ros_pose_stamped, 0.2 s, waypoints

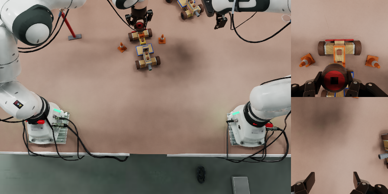R 466 -348 186, 0 0 -100, 97 24 0, 77. L 457 43 158, 0 0 -100, 26 -97 0, 52. Camera -264 -1 1123, 31 1 -95, 1 -100 0
right_pose: {position: {x: 0.4663, y: -0.3479, z: 0.1856}, orientation: {x: -0.616, y: -0.787, z: 0.000, w: 0.001}}
right_gripper: {position: 0.0774}
left_pose: {position: {x: 0.4573, y: 0.0434, z: 0.1584}, orientation: {x: -0.991, y: -0.130, z: 0.002, w: 0.001}}
left_gripper: {position: 0.0516}

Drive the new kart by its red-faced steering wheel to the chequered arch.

right_pose: {position: {x: 0.4663, y: -0.3478, z: 0.1855}, orientation: {x: -0.617, y: -0.787, z: 0.000, w: 0.001}}
right_gripper: {position: 0.0779}
left_pose: {position: {x: 0.4641, y: 0.0364, z: 0.1494}, orientation: {x: -0.992, y: -0.130, z: -0.002, w: -0.001}}
left_gripper: {position: 0.0112}
